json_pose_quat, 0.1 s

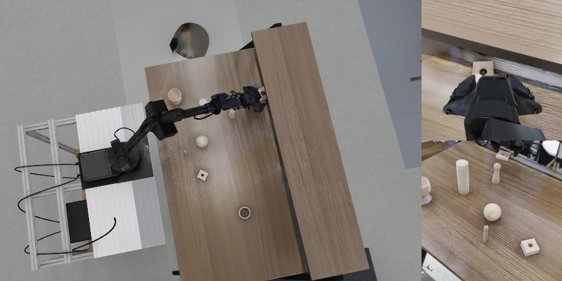R 480 102 52, 61 17 -78, 27 -96 0, 51. Camera 249 -237 1323, 3 18 -98, 98 -22 -1
{"arm": {"position": [0.480, 0.102, 0.052], "rotation": [0.044, -0.934, -0.130, -0.331], "gripper": 0.051}}

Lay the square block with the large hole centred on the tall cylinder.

{"arm": {"position": [0.482, 0.113, 0.049], "rotation": [0.046, -0.932, -0.133, -0.333]}}
